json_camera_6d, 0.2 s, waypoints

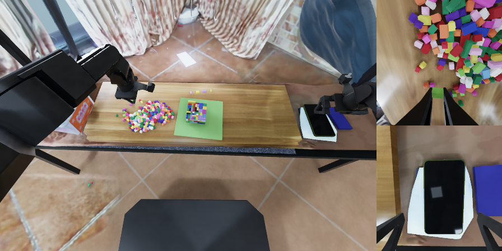R 558 -57 660, -1 26 97, 100 2 0, 100. L -232 -107 702, -2 44 90, -4 89 -44, 15. Base. Camera 612, 0 -50 -87
{"right": {"position": [0.558, -0.057, 0.660], "rotation": [0.018, -0.967, 0.256, 1.000, 0.020, 0.002], "gripper": 0.100}, "left": {"position": [-0.232, -0.107, 0.702], "rotation": [0.999, 0.047, 0.000, -0.042, 0.895, -0.445], "gripper": 0.015}, "base": [0.000, 0.000, 0.000]}

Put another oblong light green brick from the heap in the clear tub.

{"right": {"position": [0.558, -0.057, 0.660], "rotation": [0.018, -0.966, 0.258, 1.000, 0.019, 0.001], "gripper": 0.100}, "left": {"position": [-0.230, -0.107, 0.701], "rotation": [0.999, 0.046, -0.003, -0.043, 0.896, -0.443], "gripper": 0.010}, "base": [0.000, 0.000, 0.000]}
